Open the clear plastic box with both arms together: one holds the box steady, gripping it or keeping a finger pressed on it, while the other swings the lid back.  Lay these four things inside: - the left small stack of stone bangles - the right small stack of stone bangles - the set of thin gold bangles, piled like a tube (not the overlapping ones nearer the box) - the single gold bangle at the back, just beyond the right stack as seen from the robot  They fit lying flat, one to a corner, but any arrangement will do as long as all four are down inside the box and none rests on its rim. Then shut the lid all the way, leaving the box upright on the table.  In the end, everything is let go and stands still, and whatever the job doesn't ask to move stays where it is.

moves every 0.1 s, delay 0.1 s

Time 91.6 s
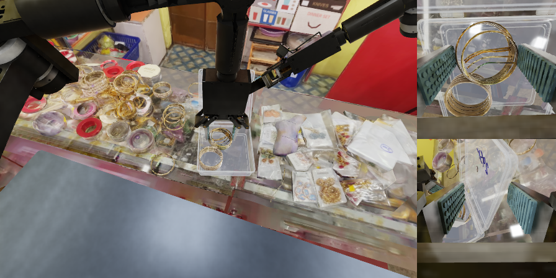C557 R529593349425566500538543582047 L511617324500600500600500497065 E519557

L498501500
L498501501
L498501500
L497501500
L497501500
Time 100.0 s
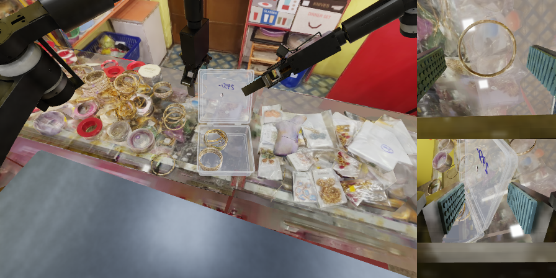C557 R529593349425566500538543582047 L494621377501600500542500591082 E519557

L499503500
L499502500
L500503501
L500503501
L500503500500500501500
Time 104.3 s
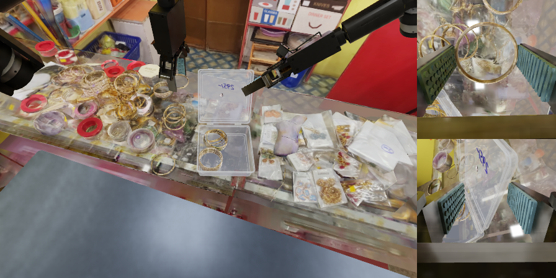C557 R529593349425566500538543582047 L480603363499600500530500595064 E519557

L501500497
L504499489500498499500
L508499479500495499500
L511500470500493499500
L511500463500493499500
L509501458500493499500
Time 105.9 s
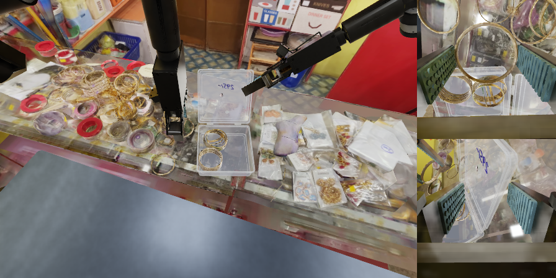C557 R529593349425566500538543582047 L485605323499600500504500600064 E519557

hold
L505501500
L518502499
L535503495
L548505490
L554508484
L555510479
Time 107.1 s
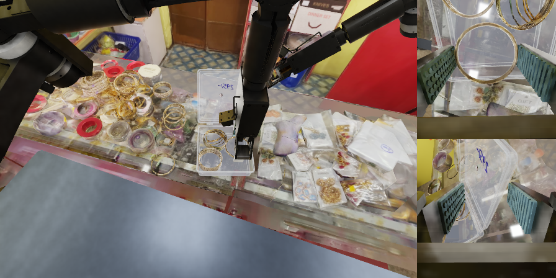C557 R529593349425566500538543582047 L522610311500600500504500600064 E519557

hold
hold
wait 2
L499504500499498500500
L498508499499497500500
L499510499
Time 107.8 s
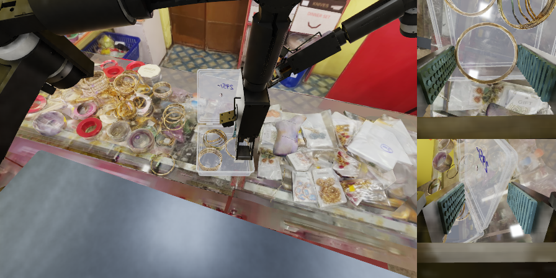C557 R529593349425566500538543582047 L522611311500600500501500600064 E519557

L500509500
L500509500
L500508500
L500507500
L500507500
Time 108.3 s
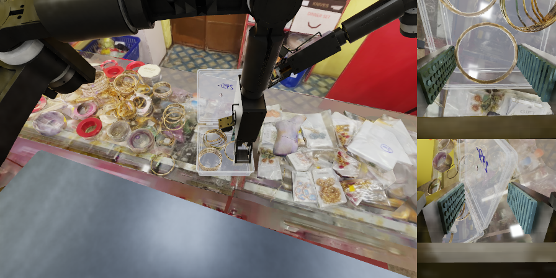C557 R529593349425566500538543582047 L522616311500600500501500600064 E519557

L500506500
L500505500
L500505500
L500505500
L500505500
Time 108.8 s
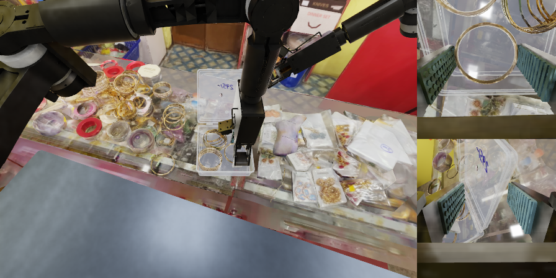C557 R529593349425566500538543582047 L522618311500600500501500600064 E519557

L500504500
L500503500
L500503500
L500503500
L500503500
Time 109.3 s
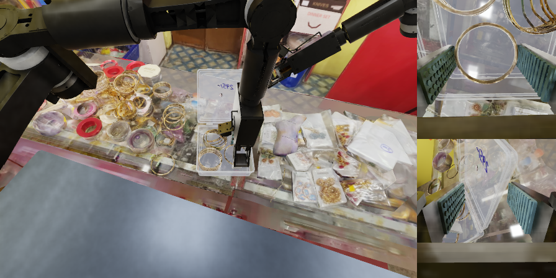C557 R529593349425566500538543582047 L522620311500600500501500600064 E519557

L500503500
L500503500
L500503500
L500503500
L500502500
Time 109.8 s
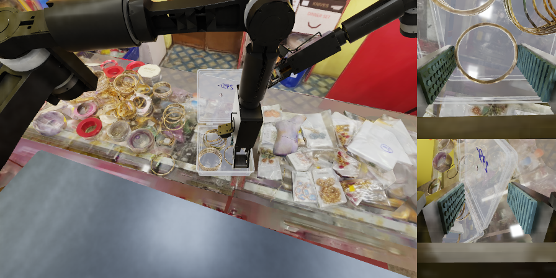C557 R529593349425566500538543582047 L522621311500600500501500600064 E519557

L500502500
L500503500
L500503500
hold
hold
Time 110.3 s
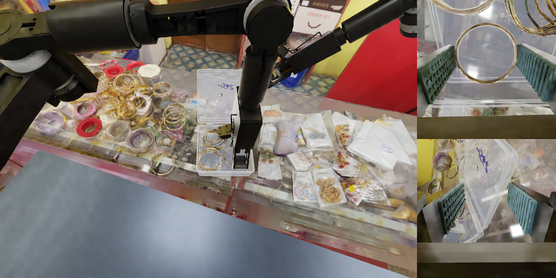C557 R529593349425566500538543582047 L522622311500600500501500600064 E519557

hold
hold
L500500500500500500514
L500500500500500500509
L500501500500500500506
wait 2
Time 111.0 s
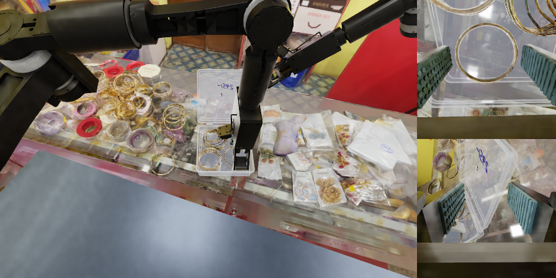C557 R529593349425566500538543582047 L522623311500600499501501600072 E519557

hold
L500499500
L500499500
L500496500
L500493500
L500486500
L500479500
L497482502
L495488503
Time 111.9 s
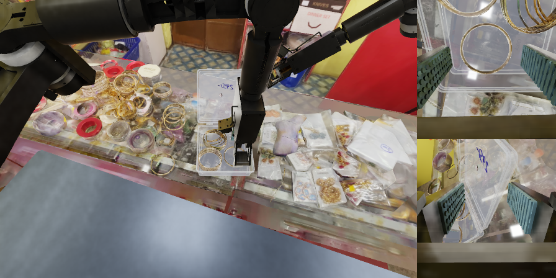C557 R529593349425566500538543582047 L522616311500600499500501600072 E519557

L489486507
L484482511500501500500
L477477516500502500500
L473474518
L476477517
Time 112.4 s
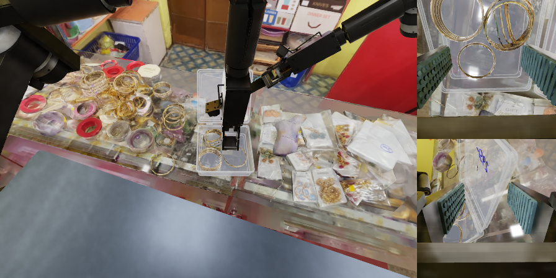C557 R529593349425566500538543582047 L513606317500600499502501600072 E519557

L479481515500501499500
L480482514
L479481514
L477480516
L474478517500501500500
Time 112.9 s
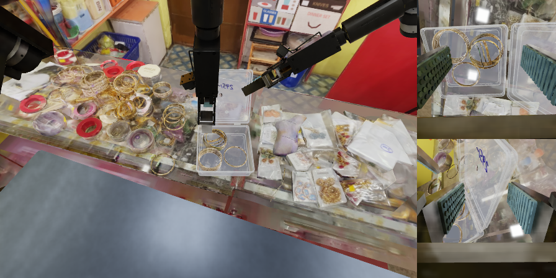C557 R529593349425566500538543582047 L501596325501600499503501600072 E519557

L474477518
L474478518
L485487510
L497497502
hold
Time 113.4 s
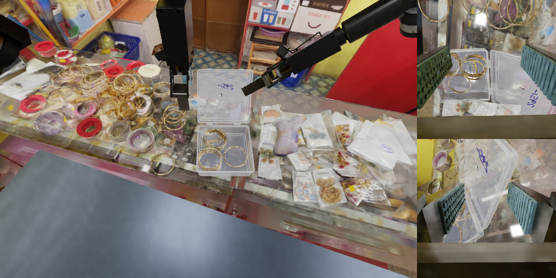C557 R528593349425566500538543582047 L490587332500600499504501600072 E519557

hold
L499503506500501500500
L496510523500502499500
L490521544500503497500
L481533559500504497500
L469543567500503499500
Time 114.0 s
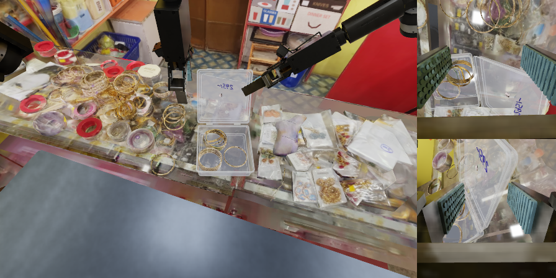C557 R529593349425566500538543582047 L487593345503600500510500600072 E519557

L459549565500503501500
L454550557500503502500
L458542541500502503500
L471526524
L488511509
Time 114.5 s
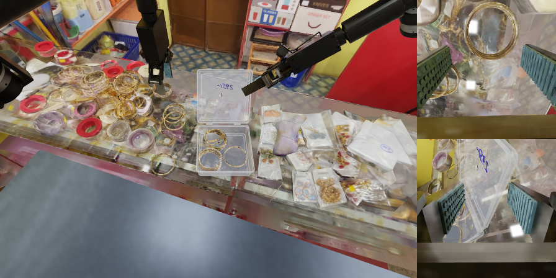C557 R529593349425566500538543582047 L467616374500600500516500599072 E519557

L498502502
hold
hold
hold
L500502500500501500512
L500503500500501500512
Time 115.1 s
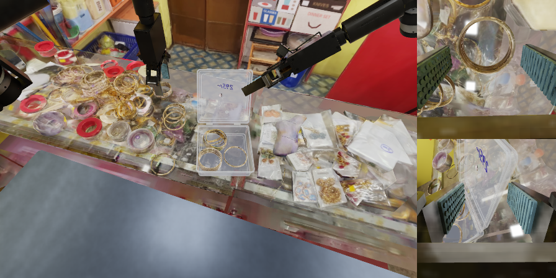C557 R529593349425566500538543582047 L465617375500600500516500599073 E519557

L500503500500500500510
L500502500
L500503500
L500503500
L499502500
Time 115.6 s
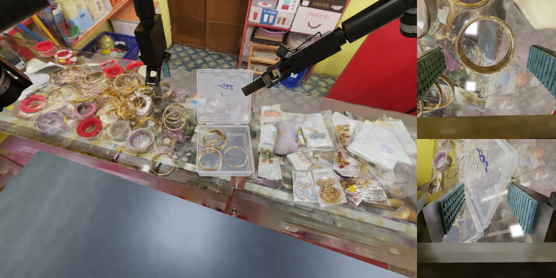C557 R529593349425566500538543582047 L465618375500600500516500599082 E519557

L499502500
L500503501
L500503501
L500503500
L500503500
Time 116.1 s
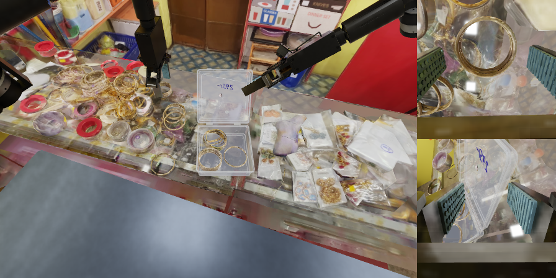C557 R529593349425566500538543582047 L465620375500600500516500599082 E519557

L500502500
L500502500
L500503500
L500503500
L500503501
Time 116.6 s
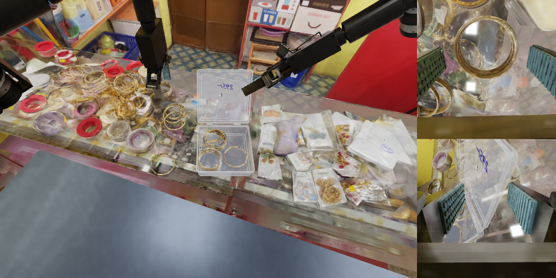C557 R529593349425566500538543582047 L465621375500600500517500599082 E519557

L500503501
L500503500
hold
hold
hold
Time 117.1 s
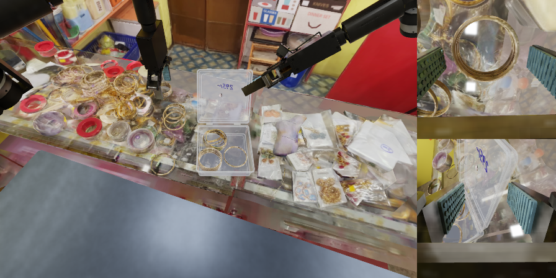C557 R529593349425566500538543582047 L465622375500600500517500599082 E519557

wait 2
L499500500500501500495
L499500500500501500495
L500500500500500500495
L500500500500500500493
L500500500500500500493
L500500500500500500493
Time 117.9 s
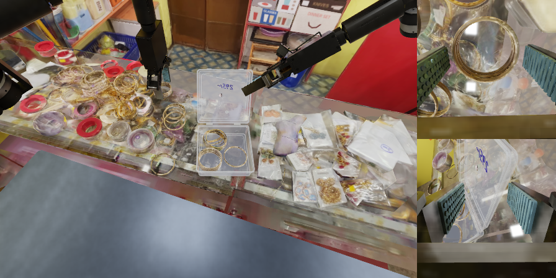C557 R529593349425566500538543582047 L465622375500600500517500599073 E519557

L500501500500500500493
L500501500500500500493
L500500500500500500493
L500500500500500500493
L500501500500500500495
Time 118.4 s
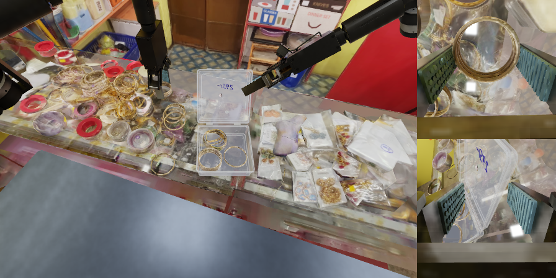C557 R529593349425566500538543582047 L465622375500600500517500599062 E519557

L500501500500500500495
L500500500500500500507
hold
hold
hold
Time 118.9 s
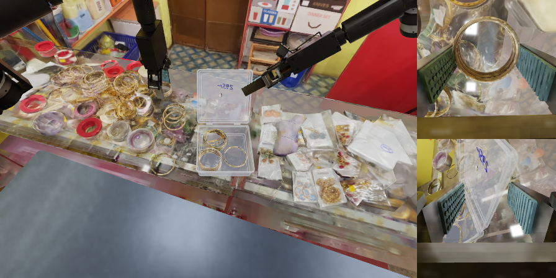C557 R529593349425566500538543582047 L465622375500600500517500599062 E519557

L500497500
L500493500
L500487500
L500482500
L501486497
L502490494
L503486487
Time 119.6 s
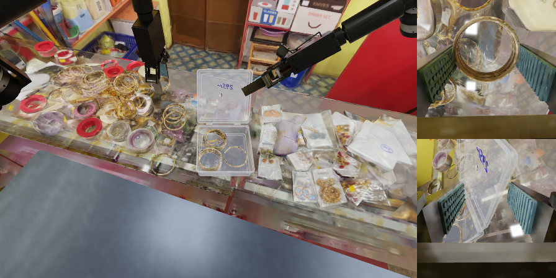C557 R529593349425566500538543582047 L465615374500600500517500599062 E519557

L504483481500499500500
L506478474
L507474469500499500500
L506477471
L505482475501499500500
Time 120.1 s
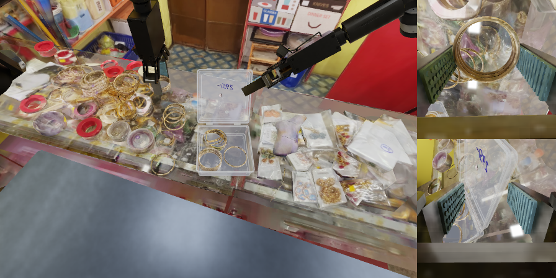C557 R529593349425566500538543582047 L468604362500600500515500599062 E519557

L505483477
L505482477
L505481474
L506479471500499500500
L506478470
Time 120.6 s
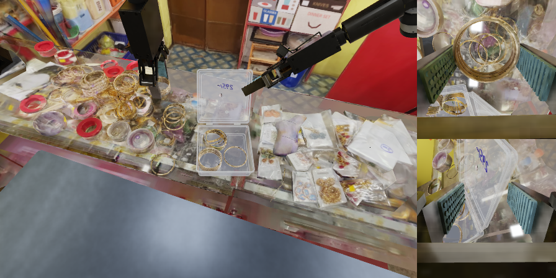C557 R529593349425566500538543582047 L471594348500600500513500599062 E519557

L506478470
L504488483
L501498496
hold
hold
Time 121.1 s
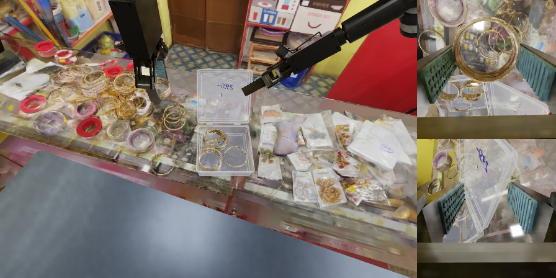C557 R529593349425566500538543582047 L473587338500600500513499599062 E519557

L506502499500499500500
L522507496500498500500
L541514490500497501500
L557521482501497501500
L568527472501497501500
L569531463500497500500
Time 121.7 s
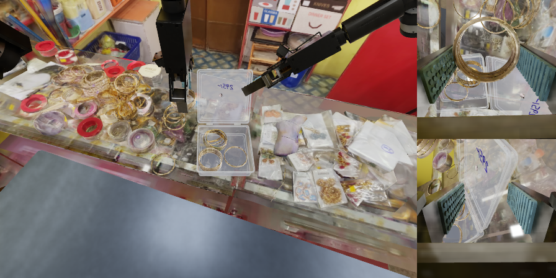C557 R529593349425566500538543582047 L492593333499600501507499600062 E519557

L567533455499497500500
L557530455499497500500
L544525460
L526515474
L510506489
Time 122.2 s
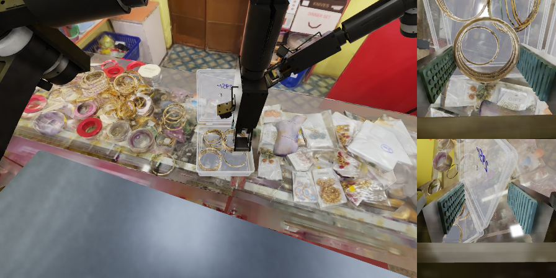C557 R529593349425566500538543582047 L522608313500600500502500600062 E519557

L502502498
hold
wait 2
L498503500499498499500
L497506500
L498507500
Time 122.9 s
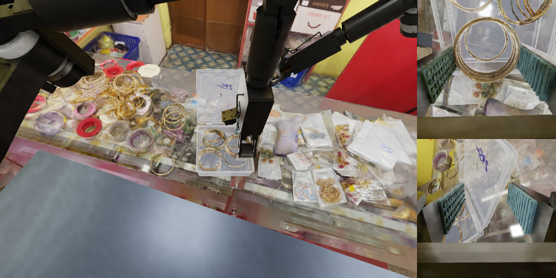C557 R529593349425566500538543582047 L523609311500600500500500600062 E519557

L500508500
L500507500
L500506500
L500506500
L500505500
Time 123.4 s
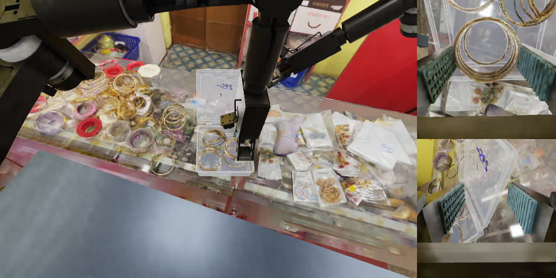C557 R529593349425566500538543582047 L523613311500600499500501600062 E519557

L500504500
L500504500
L500504500
L500504500
L500503500
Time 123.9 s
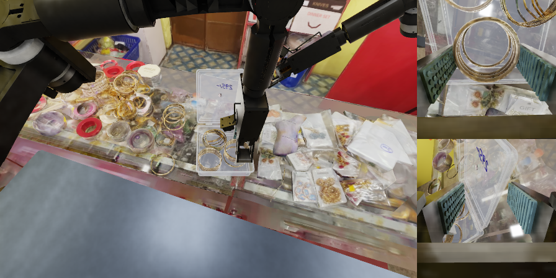C557 R529593349425566500538543582047 L523615311500600499500501600062 E519557

L500503500
L500503500
L500503500
L500503500
L500503500
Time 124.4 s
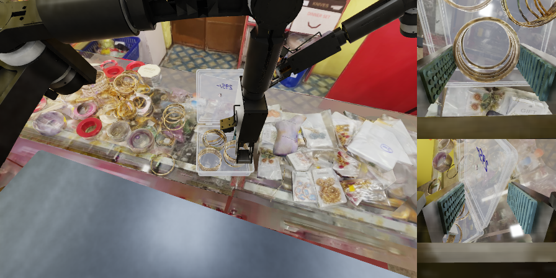C557 R529593349425566500538543582047 L523616311500600499500501600062 E519557

L500503500
L500503500
L499503500
L500503500
L500502500
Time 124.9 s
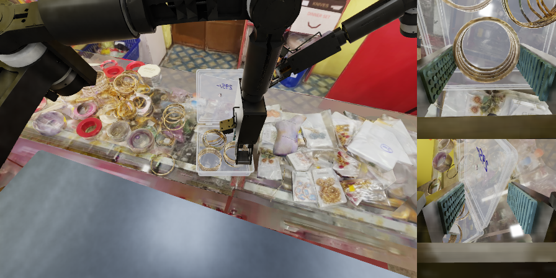C557 R529593349425566500538543582047 L523617311500600499500501600062 E519557

hold
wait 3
L500501500500500500514
L500501500500500500509
L500500500500500500506
hold
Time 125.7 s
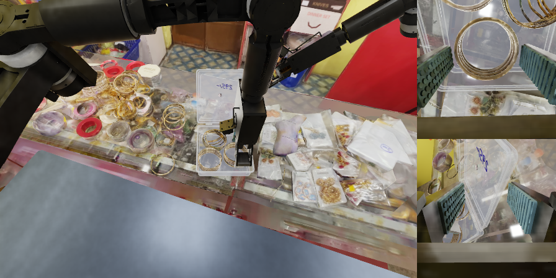C557 R529593349425566500538543582047 L523618311500600499500501600070 E519557

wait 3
L500499500
L500496500
L500494500
L500489500
L500486500
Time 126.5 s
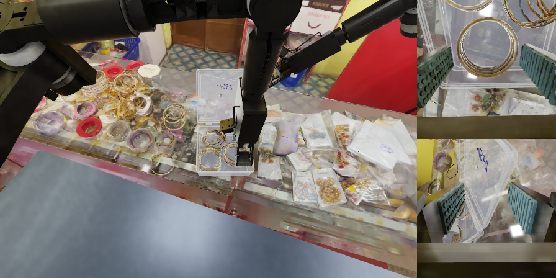C557 R529593349425566500538543582047 L523616311501600499500501600071 E519557

L495483500
L490481500
L476476501
L464472501
L460471502
